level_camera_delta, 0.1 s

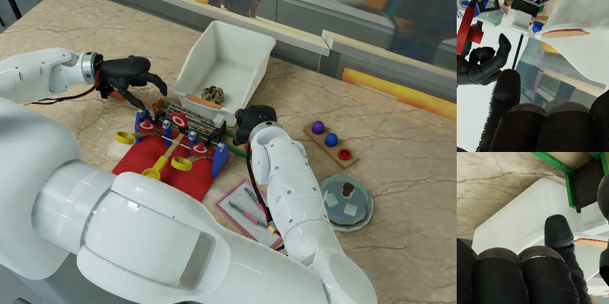R 30 864 676, -51 83 22, -31 6 -95, 32, tips -28 -122 195, -21 -165 190, -18 -125 116, -7 -127 104, 11 -118 94. L -188 828 760, 57 48 -66, 82 -26 51, 50, tips -24 122 213, -18 178 196, -20 130 109, -8 128 98, 9 125 91. Camera 964, 0 81 59, 100 0 0

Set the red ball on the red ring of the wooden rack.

R508516500499508504509t499501500i499499500 L500500500500500500502t501500500i501499500
